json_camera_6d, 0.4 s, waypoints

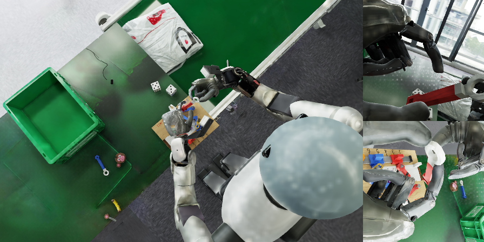R 63 -91 994, -32 89 -31, -92 -22 31, 25, tips 91 101 104, 39 140 134, 15 103 70, -4 109 76, -20 105 68. L 25 -54 1010, 26 -64 72, 51 73 46, 38, tips 96 -102 96, 41 -149 134, 15 -102 70, -3 -112 70, -17 -107 70. Camera 1236, -1 -18 -98
{"right": {"position": [0.063, -0.091, 0.994], "rotation": [-0.211, -0.391, -0.896, -0.923, -0.221, 0.314], "gripper": 0.025, "thumb": [0.091, 0.101, 0.104], "index": [0.039, 0.140, 0.134], "middle": [0.015, 0.103, 0.070], "ring": [-0.004, 0.109, 0.076], "little": [-0.020, 0.105, 0.068]}, "left": {"position": [0.025, -0.054, 1.010], "rotation": [0.819, -0.248, -0.518, 0.511, 0.726, 0.460], "gripper": 0.038, "thumb": [0.096, -0.102, 0.096], "index": [0.041, -0.149, 0.134], "middle": [0.015, -0.102, 0.070], "ring": [-0.003, -0.112, 0.070], "little": [-0.017, -0.107, 0.070]}}

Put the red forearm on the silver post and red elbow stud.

{"right": {"position": [0.064, -0.091, 0.994], "rotation": [-0.210, -0.391, -0.896, -0.924, -0.220, 0.313], "gripper": 0.000, "thumb": [0.092, 0.100, 0.104], "index": [0.039, 0.140, 0.134], "middle": [0.015, 0.103, 0.070], "ring": [-0.004, 0.109, 0.076], "little": [-0.020, 0.105, 0.068]}, "left": {"position": [0.031, -0.070, 1.025], "rotation": [0.819, -0.247, -0.518, 0.511, 0.727, 0.460], "gripper": 0.029, "thumb": [0.095, -0.105, 0.096], "index": [0.041, -0.145, 0.134], "middle": [0.015, -0.101, 0.070], "ring": [-0.003, -0.112, 0.070], "little": [-0.017, -0.107, 0.070]}}
